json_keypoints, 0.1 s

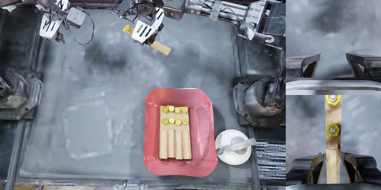R 177 -43 144, -1 -1 -100, 87 -50 0, 27. L 196 266 133, -2 -10 -99, -98 22 0, 48. Camera -246 -27 831, 30 1 -95, 3 -100 0
{"right": {"points": [177.7, -42.3, 263.9, 156.7, -31.6, 144.0, 197.0, -54.9, 143.9]}, "left": {"points": [198.5, 278.1, 252.8, 162.3, 273.8, 133.6, 228.8, 258.9, 133.4]}}

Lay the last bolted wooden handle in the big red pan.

{"right": {"points": [105.1, -66.1, 288.8, 96.9, -59.2, 168.8, 111.7, -72.7, 168.7]}, "left": {"points": [198.4, 278.2, 252.9, 162.3, 273.7, 133.5, 228.8, 258.9, 133.4]}}
